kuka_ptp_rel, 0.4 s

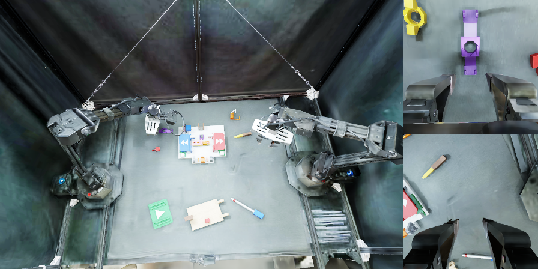R joints -27 -23 36 1 75 92, 96 -254 159, 1 3 -100, -48 -88 -3, 33. L joints 47 14 24 1 53 50, 263 228 24, -1 0 -100, -100 9 1, 41. Camera -269 8 1036, 44 -1 -90, -5 -100 -2

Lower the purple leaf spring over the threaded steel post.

R: PTP_REL {A1 -0.13, A2 -0.07, A3 0.06, A4 0.09, A5 -0.02, A6 -0.34}
R: GRIP(33.6)
L: PTP_REL {A1 -0.01, A2 0.92, A3 0.50, A4 0.02, A5 -1.43, A6 -0.02}
L: GRIP(41.8)
